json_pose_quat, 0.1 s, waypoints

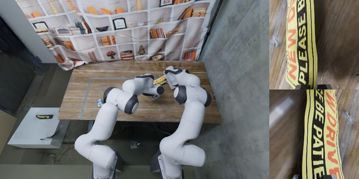R 715 -288 37, 30 49 -82, 74 43 52, 14. L 606 -116 39, 53 22 -82, -73 -38 -57, 7. Camera -131 18 1225, 53 1 -85, 1 -100 0
{"right": {"position": [0.715, -0.288, 0.037], "rotation": [0.019, 0.446, 0.844, 0.298], "gripper": 0.014}, "left": {"position": [0.606, -0.116, 0.039], "rotation": [0.244, -0.811, 0.501, -0.177], "gripper": 0.007}}

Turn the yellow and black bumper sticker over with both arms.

{"right": {"position": [0.716, -0.287, 0.046], "rotation": [0.018, 0.445, 0.844, 0.299], "gripper": 0.000}, "left": {"position": [0.607, -0.114, 0.046], "rotation": [0.244, -0.810, 0.503, -0.176], "gripper": 0.004}}
